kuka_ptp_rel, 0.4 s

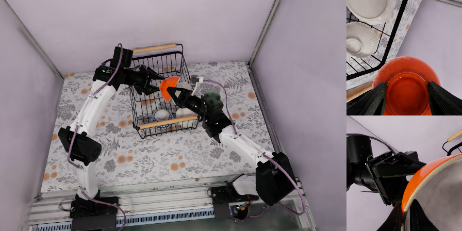R joints 26 75 49 27 -24 53, 356 -61 331, 65 76 2, 47 -38 -80, 6. L joints -25 120 130 -58 42 -74, 415 -18 305, 16 -82 -55, 45 -44 78, 47. Camera -128 -38 1000, 48 -3 -87, -9 -100 -2

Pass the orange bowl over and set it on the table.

R: PTP_REL {A1 -0.23, A2 -0.16, A3 0.33, A4 -1.30, A5 -0.28, A6 -0.57}
R: GRIP(0.0)
L: PTP_REL {A1 0.33, A2 -0.06, A3 0.09, A4 -0.38, A5 0.06, A6 0.49}
L: GRIP(69.6)
